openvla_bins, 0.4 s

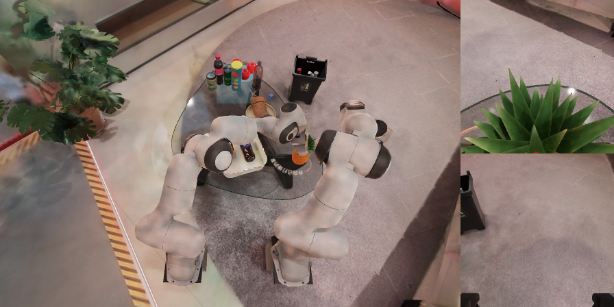R 704 -127 1262, 35 -9 93, 84 46 -27, 77. L 390 -55 1247, 49 51 70, -20 85 -48, 78. Camera 1251, 0 -49 -87

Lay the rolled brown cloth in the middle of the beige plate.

128 128 128 128 128 128 254 106 105 96 128 128 128 254
